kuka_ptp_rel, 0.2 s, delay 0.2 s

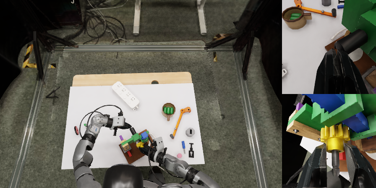R joints -9 -60 48 -25 88 6 1, 200 -46 163, 47 76 -45, 33 -63 -70, 23. L joints -57 35 -49 45 -27 -11 -70, 308 19 165, -9 -86 -50, -99 11 -1, 2. Camera 65 -42 1196, 38 0 -92, -3 -100 -1

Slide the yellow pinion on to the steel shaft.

R: PTP_REL {A1 -1.27, A2 0.83, A3 -0.08, A4 0.73, A5 0.58, A6 0.78, A7 -0.49}
R: GRIP(0.0)
L: GRIP(1.2)
